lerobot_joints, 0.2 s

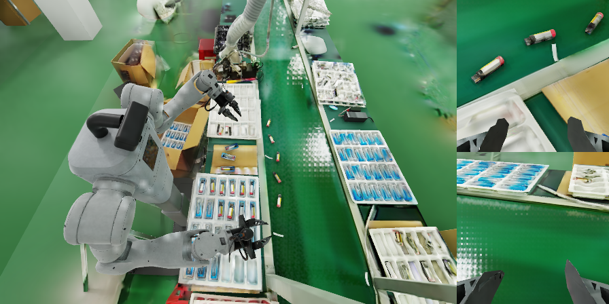R joints -112 -76 94 -125 11 33 13, 455 -183 166, 91 25 -34, 26 -97 -2, 45. L joints 106 -66 -138 -109 11 33 -84, 356 398 163, 68 -39 -62, -51 -86 -1, 43. Camera 307 -283 917, -1 52 -86, 100 0 -1
{"right_j1.pos": -111.7, "right_j2.pos": -75.5, "right_j3.pos": 94.5, "right_j4.pos": -125.3, "right_j5.pos": 10.6, "right_j6.pos": 32.6, "right_j7.pos": 12.7, "right_grip.pos": 55, "left_j1.pos": 106.1, "left_j2.pos": -65.9, "left_j3.pos": -138.0, "left_j4.pos": -108.8, "left_j5.pos": 11.3, "left_j6.pos": 33.4, "left_j7.pos": -84.4, "left_grip.pos": 52}

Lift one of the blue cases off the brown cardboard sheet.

{"right_j1.pos": -106.8, "right_j2.pos": -64.8, "right_j3.pos": 97.3, "right_j4.pos": -127.1, "right_j5.pos": 15.3, "right_j6.pos": 45.5, "right_j7.pos": 23.8, "right_grip.pos": 53, "left_j1.pos": 106.1, "left_j2.pos": -51.2, "left_j3.pos": -130.1, "left_j4.pos": -100.3, "left_j5.pos": 6.3, "left_j6.pos": 26.2, "left_j7.pos": -89.4, "left_grip.pos": 50}
